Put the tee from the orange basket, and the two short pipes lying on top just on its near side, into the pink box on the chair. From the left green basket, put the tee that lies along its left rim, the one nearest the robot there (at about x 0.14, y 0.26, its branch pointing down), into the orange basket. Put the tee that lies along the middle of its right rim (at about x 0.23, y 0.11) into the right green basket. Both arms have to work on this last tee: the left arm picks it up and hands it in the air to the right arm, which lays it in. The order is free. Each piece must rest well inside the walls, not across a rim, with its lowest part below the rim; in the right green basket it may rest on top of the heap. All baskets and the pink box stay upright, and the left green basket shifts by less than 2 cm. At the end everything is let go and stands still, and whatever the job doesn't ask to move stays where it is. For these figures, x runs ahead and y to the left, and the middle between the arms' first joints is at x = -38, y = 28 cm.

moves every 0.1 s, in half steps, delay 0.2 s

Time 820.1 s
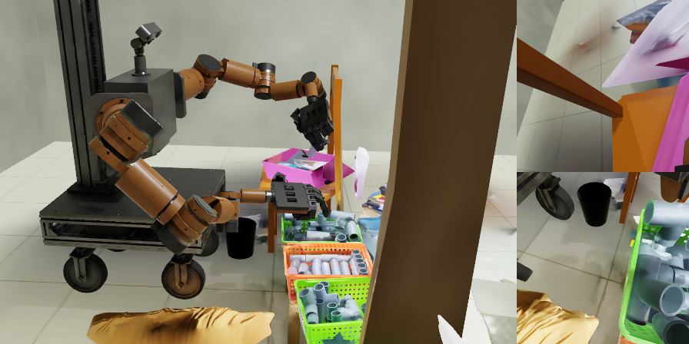C520 R535695684494580559414465538119e454655586 L565661779534585541554518418028e506616860

L500526500
R496508508 L498524501
R493518516 L498526501
R491520520 L500526500
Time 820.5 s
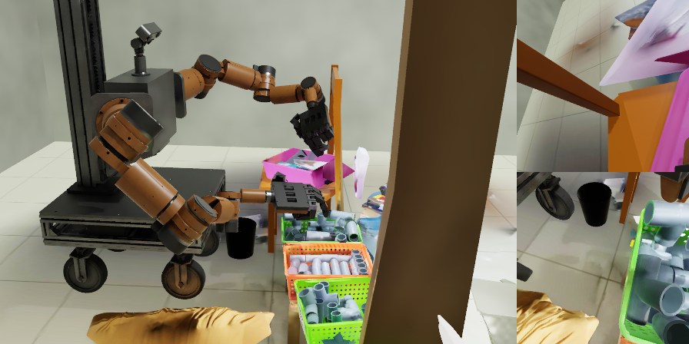C520 R535696684494580559414465538119e454655587 L565667779534584542555519418028e505619860

R492518519500502503500 L500514500
R491518518
R491518520
R492520519
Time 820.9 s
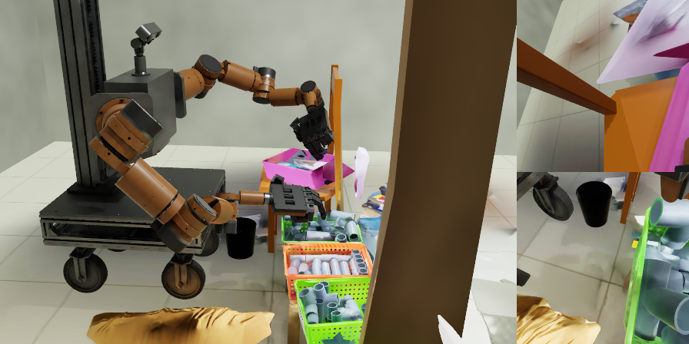C520 R533700688493580559415464539119e453657591 L565670779534584542555519418028e504621860

R493516514
R491516515 L500500500500500500529
R491518518 L500500500500500500529
R492518519 L500500500500500500508
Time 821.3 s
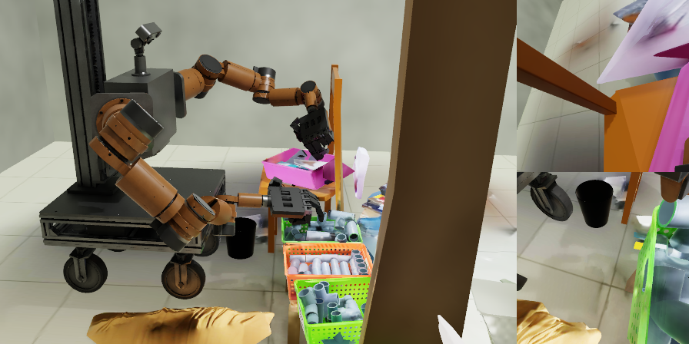C520 R532704692493580559415464539119e452658595 L565670779534584542555519418048e504621860

R496510511
R497502503 L500490500
L500480500
L500480500
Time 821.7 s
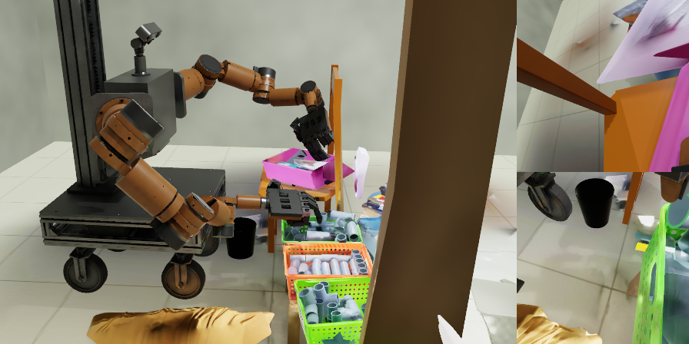C520 R531706694493580559415464539119e451658598 L565669779534584542555519418057e505620860

L500486500
L500488500
L500486500
L500486500
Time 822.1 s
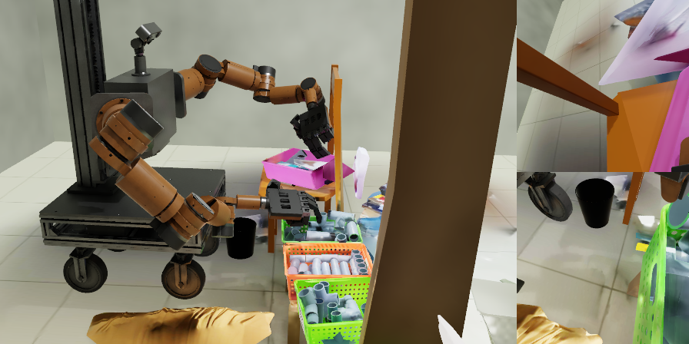C520 R531706694493580559415464539119e451658598 L565665779534584542555518418057e505619860

L500486500
L500488500
L500490500
L500492500
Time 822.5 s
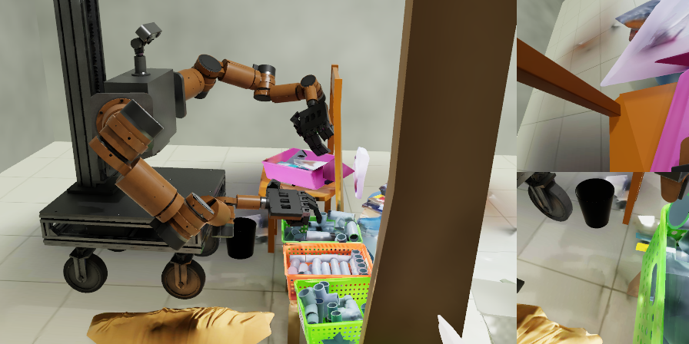C520 R531706694493580559415464539119e451658598 L565663779534584542555518418057e505617860

L501492502
L501492502
L500494500e501508494
L500494500e501508494
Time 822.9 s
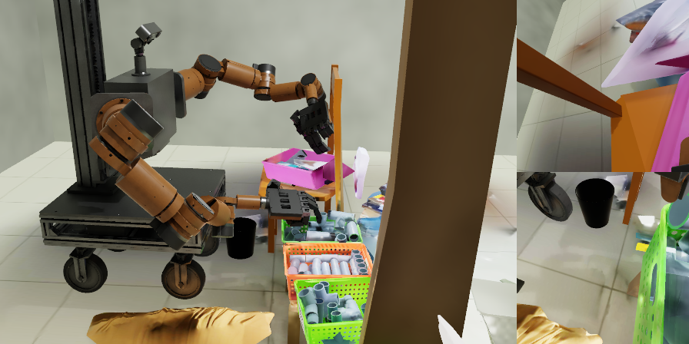C520 R531706694493580559415464539119e451658598 L565661779534584542555518418057e506617859

L500494500
L500494500
L500496500
L500496500
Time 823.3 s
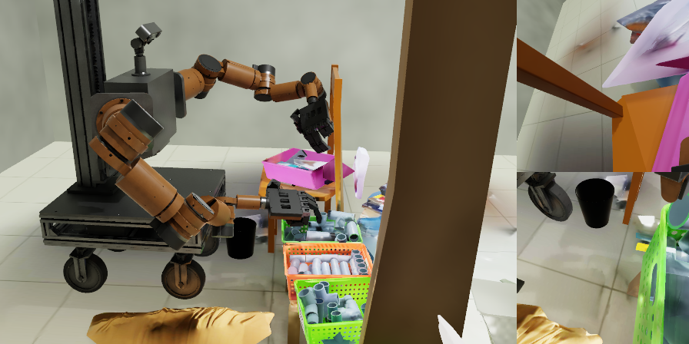C520 R531706694493580559415464539119e451658598 L565660779534584542555518418057e506617859

L500496500
L500496500
L500494500
L500494500
